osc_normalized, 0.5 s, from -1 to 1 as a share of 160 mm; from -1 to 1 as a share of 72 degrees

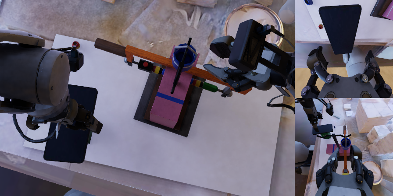R 443 -15 268, -3 89 -46, 100 3 0, 33. L 244 205 164, -14 -8 -99, 20 -98 5, 117. Camera 222 25 864, 18 7 -98, 36 -93 0

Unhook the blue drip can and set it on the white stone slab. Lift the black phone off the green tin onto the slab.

[0.015, 0.041, -0.022, -0.003, -0.001, 0.000, 0.46, 0.010, 0.026, -0.090, 0.019, 0.006, 0.010, -0.92]
